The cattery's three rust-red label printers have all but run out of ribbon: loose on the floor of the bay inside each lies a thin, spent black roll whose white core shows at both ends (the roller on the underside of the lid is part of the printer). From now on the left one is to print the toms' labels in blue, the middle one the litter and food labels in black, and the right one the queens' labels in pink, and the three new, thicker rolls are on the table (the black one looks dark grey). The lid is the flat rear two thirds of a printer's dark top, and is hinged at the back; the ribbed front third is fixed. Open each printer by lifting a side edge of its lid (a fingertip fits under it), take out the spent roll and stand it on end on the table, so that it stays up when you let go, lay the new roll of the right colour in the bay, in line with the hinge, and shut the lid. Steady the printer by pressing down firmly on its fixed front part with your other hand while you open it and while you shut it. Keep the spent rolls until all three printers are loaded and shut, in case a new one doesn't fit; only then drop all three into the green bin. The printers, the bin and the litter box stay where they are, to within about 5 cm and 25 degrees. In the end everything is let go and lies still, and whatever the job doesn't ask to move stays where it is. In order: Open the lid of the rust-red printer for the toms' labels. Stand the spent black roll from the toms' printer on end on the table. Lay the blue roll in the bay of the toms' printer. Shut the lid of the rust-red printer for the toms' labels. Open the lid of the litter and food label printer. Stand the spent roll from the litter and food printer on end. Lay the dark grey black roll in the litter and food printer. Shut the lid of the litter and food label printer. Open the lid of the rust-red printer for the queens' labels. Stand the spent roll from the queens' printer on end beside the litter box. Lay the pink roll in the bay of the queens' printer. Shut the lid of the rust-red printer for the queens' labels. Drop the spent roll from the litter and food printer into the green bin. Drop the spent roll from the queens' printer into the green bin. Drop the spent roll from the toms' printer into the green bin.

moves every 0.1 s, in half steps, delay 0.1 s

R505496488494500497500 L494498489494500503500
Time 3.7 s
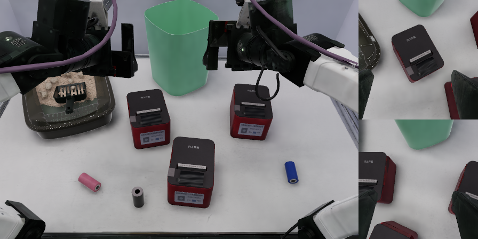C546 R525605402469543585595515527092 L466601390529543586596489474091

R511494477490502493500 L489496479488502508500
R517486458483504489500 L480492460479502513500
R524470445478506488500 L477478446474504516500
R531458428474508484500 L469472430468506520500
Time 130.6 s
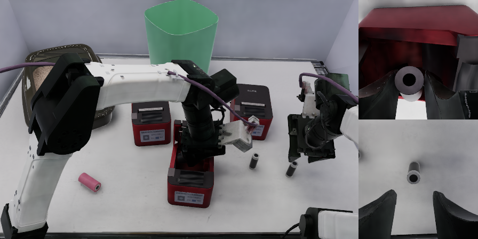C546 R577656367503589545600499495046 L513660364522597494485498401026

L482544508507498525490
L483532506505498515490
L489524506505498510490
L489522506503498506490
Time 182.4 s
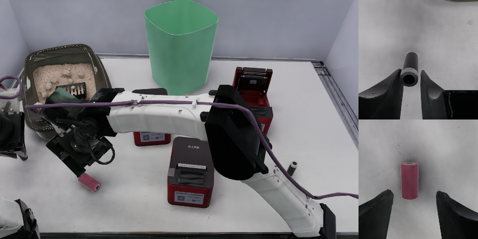C546 R442659360458585530557499582054 L399663372495588547599498513017

R507520487493500493500 L480532506499494504490
R505516491494500495500 L483530503499494504490
R503508494 L484532499497494503490
L486526498496494502490
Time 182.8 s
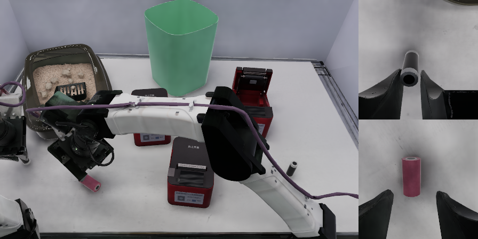C546 R443661358461588527557500582054 L398667373494588548599499514017

R497496503 L486518498496494502490
R497496503 L486514498496494502514
L487512496496494502513
L487512493496494502512
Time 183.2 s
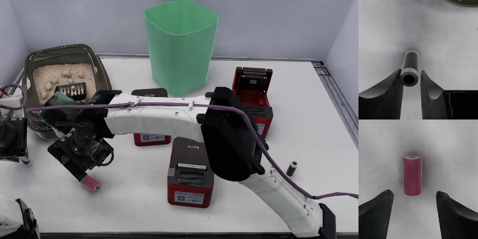C546 R443661358461588527557500582054 L398668374494587548599499514023

L488514492493494502500
L491512492494496500500
L496510493494496500500
L497504497
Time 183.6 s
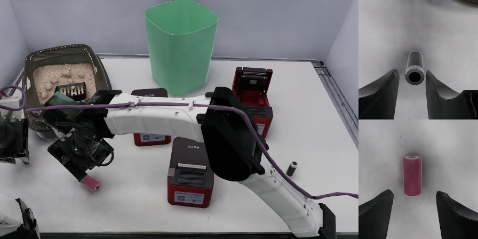C546 R443661358461588527557500582054 L396669373493588547599500515029

L499500499499498501516
L500500500500500500516
L500500500500500500512
hold
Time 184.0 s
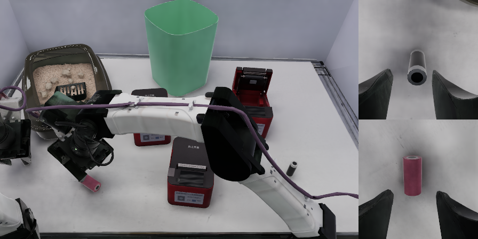C546 R443661358461588527557500582054 L396670373492589546599501516045

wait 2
L501482501
L503464500
L501448501
L499434504
L496430510
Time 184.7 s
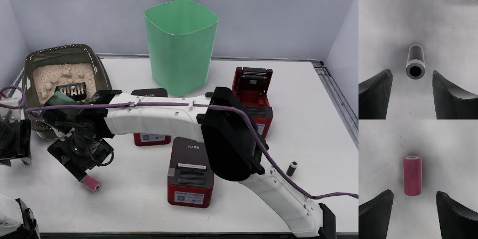C546 R443661358461588527557500582054 L396669372493590544599500516045

L499440504
L503454500
L501460499
L501460501
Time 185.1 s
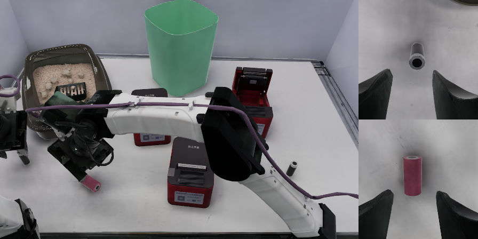C546 R443661358461588527557500582054 L396662372492589545599501516045

L499456504
L499454507
L499456507
L500464506
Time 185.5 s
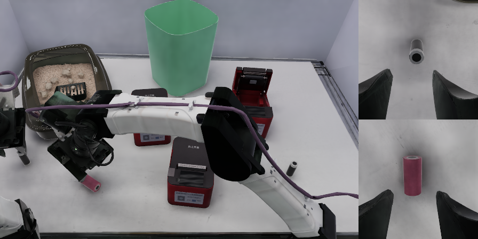C546 R443661358461588527557500582054 L396659372492589544599501516045

L499470504
L499474504
L499474507
L497474509
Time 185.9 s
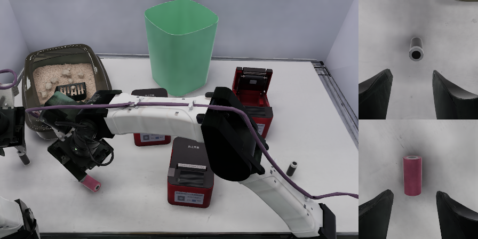C546 R443661358461588527557500582054 L396658372493590544599500516045

L497472509
L497476509
L499484504
L501496501
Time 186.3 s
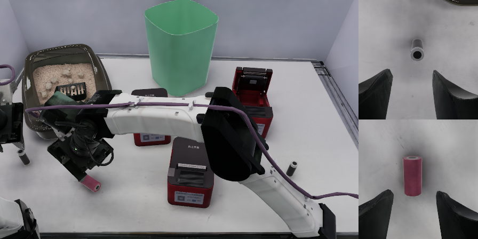C546 R443661358461588527557500582054 L396655373492588546599501516045

hold
hold
hold
hold
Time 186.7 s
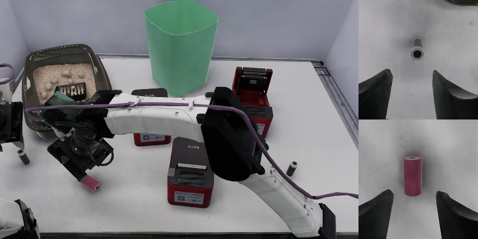C546 R442661358461588527557500582054 L396655373492589546599501516045

R500516500
R499532499
R499552499501498499500
R503570497
R507572496500498494500
R507566496
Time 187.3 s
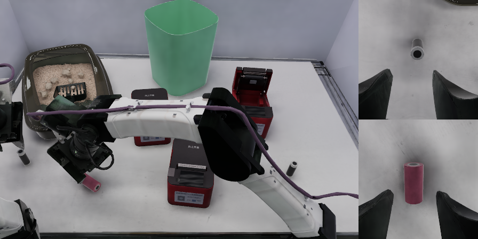C546 R441665358459587528557501582054 L396655373492589546599501516045

R507554496
R507544496
R507542496
R511544494500498494500
